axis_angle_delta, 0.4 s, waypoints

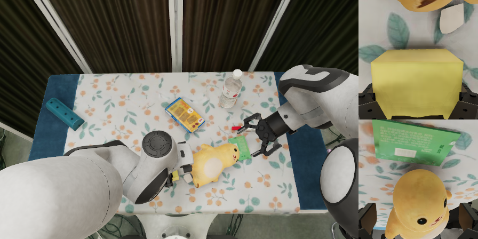R 424 -258 87, -32 69 -65, -91 -42 0, 85. L 337 25 45, -1 0 -100, -98 -21 1, 65. Camera 191 -33 868, 39 2 -92, 0 -100 -2

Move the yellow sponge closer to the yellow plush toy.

right position: 0.1 0.1 0.0; rotation: 0.45 -0.77 -0.45 0.1; gripper: 8.5
left position: 0.0 0.0 0.0; rotation: -0.70 -0.71 -0.10 0.1; gripper: 8.5
